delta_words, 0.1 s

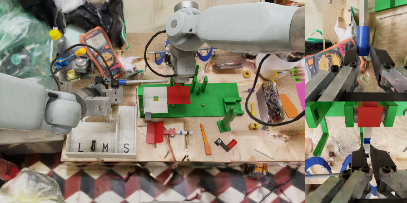R 78 762 496, 0 97 26, -100 0 -2, 8. L -123 761 442, 32 67 67, 2 70 -71, 18. Camera 844, -1 90 44, 100 1 0

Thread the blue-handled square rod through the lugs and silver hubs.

R right 0 close 8 L right 1 down 2 away 3 tipaway 0 close 6
